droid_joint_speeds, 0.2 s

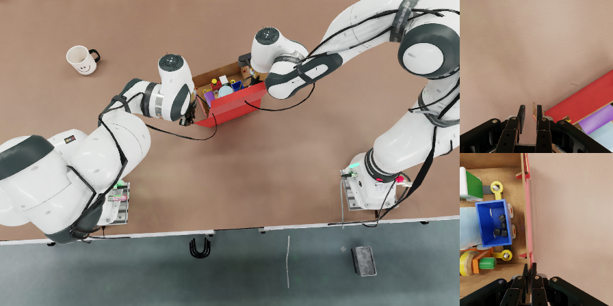R joints 15 18 35 -133 -17 146 46, 326 -119 81, -1 0 -100, 31 -95 0, 6. L joints 28 -39 -92 -145 -57 129 -92, 224 152 113, -3 -2 -100, 95 -31 -2, 20. Camera -255 16 1139, 31 0 -95, -6 -100 -1

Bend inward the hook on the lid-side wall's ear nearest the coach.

[-0.01, 0.00, 0.02, -0.03, 0.04, 0.04, 0.00, 1.00, 0.15, -0.02, -0.17, 0.03, -0.08, 0.03, 0.01, 0.78]
